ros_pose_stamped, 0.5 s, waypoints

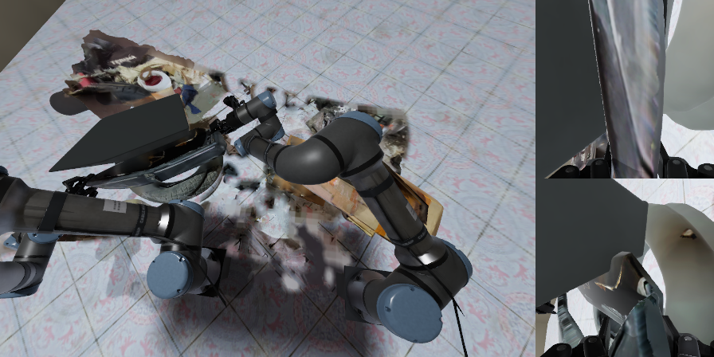R 566 375 309, -28 86 -43, 45 -28 -85, 51. L 297 863 296, 93 -3 -38, -38 1 -93, 40. Camera 84 5 1017, 37 11 -92, 12 -99 -7
right_pose: {position: {x: 0.5660, y: 0.3755, z: 0.3091}, orientation: {x: -0.799, y: -0.275, z: -0.007, w: 0.536}}
right_gripper: {position: 0.0512}
left_pose: {position: {x: 0.2970, y: 0.8634, z: 0.2962}, orientation: {x: -0.577, y: 0.596, z: -0.401, w: 0.389}}
left_gripper: {position: 0.0403}

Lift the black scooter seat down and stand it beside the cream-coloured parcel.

right_pose: {position: {x: 0.5650, y: 0.3770, z: 0.3301}, orientation: {x: -0.796, y: -0.278, z: -0.009, w: 0.538}}
right_gripper: {position: 0.0113}
left_pose: {position: {x: 0.2976, y: 0.8639, z: 0.3145}, orientation: {x: -0.576, y: 0.596, z: -0.400, w: 0.391}}
left_gripper: {position: 0.0001}
